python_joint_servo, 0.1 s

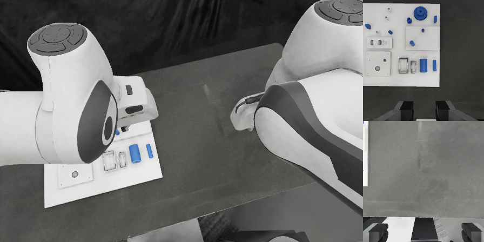R joints 1 -37 -1 -158 -1 119 46, 325 -249 316, -4 -1 -100, -1 -100 1, 78. L joints -6 -14 -15 -142 -4 128 29, 417 90 298, 1 1 -100, -3 -100 -1, 22. Camera 167 8 790, 41 -12 -90, -30 -95 -1
right.servo_j([0.012, -0.652, -0.009, -2.763, -0.014, 2.074, 0.803])
right.gripper.move(0.078)
left.servo_j([-0.107, -0.251, -0.256, -2.480, -0.072, 2.243, 0.506])
left.gripper.move(0.022)

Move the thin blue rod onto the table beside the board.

left.servo_j([-0.108, -0.116, -0.291, -2.442, -0.044, 2.325, 0.436])
left.gripper.move(0.024)
